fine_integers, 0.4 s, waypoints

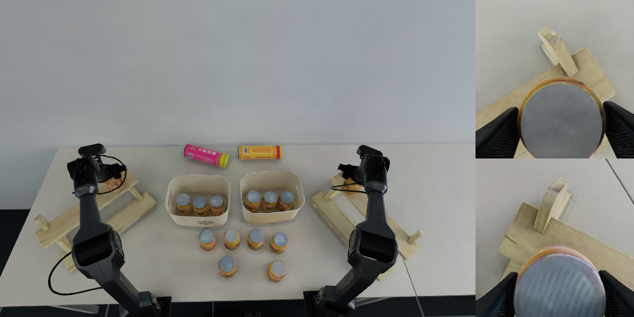R 395 -458 226, 30 -19 -93, -53 -85 0, 63. L 435 470 234, 40 10 -91, 26 -97 0, 63. Camera -84 21 1085, 57 -3 -82, -4 -100 1
39455,-45794,22643,28787,-8163,5293,6329,43509,46964,23357,-29954,-3958,-6429,6312

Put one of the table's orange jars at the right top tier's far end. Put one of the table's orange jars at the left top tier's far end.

40363,-47222,21195,28552,-8499,5406,2184,44423,47994,22093,-29765,-4209,-6550,2180
